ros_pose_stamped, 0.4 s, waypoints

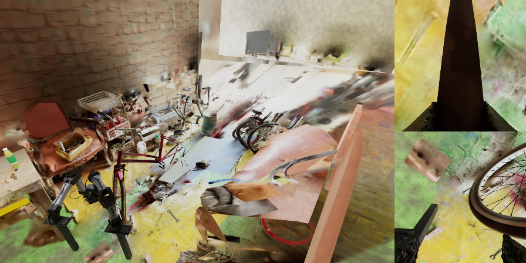R 154 -70 682, 0 18 -98, 100 3 1, 69. L 408 277 217, 28 0 -96, 5 -100 2, 36. Camera -818 -1054 2013, 84 11 -53, 13 -99 0
right_pose: {position: {x: 0.1536, y: -0.0702, z: 0.6823}, orientation: {x: -0.694, y: -0.714, z: -0.065, w: 0.060}}
right_gripper: {position: 0.0693}
left_pose: {position: {x: 0.4083, y: 0.2775, z: 0.2175}, orientation: {x: 0.990, y: 0.024, z: 0.140, w: 0.005}}
left_gripper: {position: 0.0363}

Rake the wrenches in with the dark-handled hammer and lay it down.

right_pose: {position: {x: 0.1454, y: -0.0693, z: 0.6703}, orientation: {x: -0.671, y: -0.740, z: -0.038, w: 0.043}}
right_gripper: {position: 0.0681}
left_pose: {position: {x: 0.4510, y: 0.2752, z: 0.2195}, orientation: {x: 0.979, y: 0.070, z: 0.190, w: -0.010}}
left_gripper: {position: 0.0000}
